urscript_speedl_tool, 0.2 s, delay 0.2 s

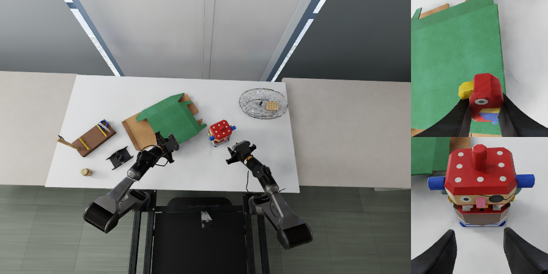R 172 935 263, -39 65 66, 87 2 50, 45. L -152 946 284, 27 80 54, 43 40 -81, 26. Camera 1108, 3 95 32, 100 -3 0

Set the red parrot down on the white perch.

speedl(in_tool([0.000, 0.000, 0.000, 0.00, 0.00, 0.00]), a=5) # right
rq_move(141) # right
speedl(in_tool([-0.002, -0.032, 0.005, 0.06, 0.04, -0.26]), a=5) # left
rq_move(218) # left
